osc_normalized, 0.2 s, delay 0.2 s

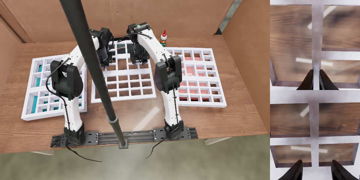R 383 -93 166, 4 -2 -100, 3 -100 2, 38. L 382 104 153, 7 0 -100, 4 -100 0, 8. Camera -162 -45 873, 47 -2 -88, -5 -100 -1

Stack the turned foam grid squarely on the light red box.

[-0.001, -0.001, -0.039, 0.000, 0.000, 0.000, 0.17, 0.000, 0.000, 0.000, 0.000, 0.000, 0.000, 1.00]
